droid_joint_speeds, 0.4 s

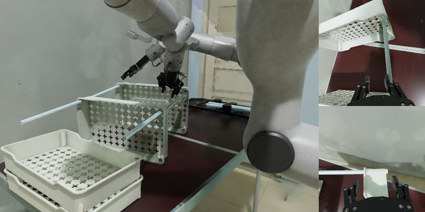R joints 32 38 -24 -87 56 52 -15, 623 -277 238, 76 12 -64, 15 -99 0, 70. L joints -89 19 111 -113 -75 37 21, 351 -121 222, 36 -56 -75, -92 -9 -38, 31. Camera -20 687 411, 43 -86 -26, -89 -45 0

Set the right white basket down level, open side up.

[0.00, 0.00, 0.00, 0.00, 0.00, 0.00, 0.00, 0.00, 0.00, 0.00, 0.00, 0.00, 0.01, -0.01, 0.00, 0.55]
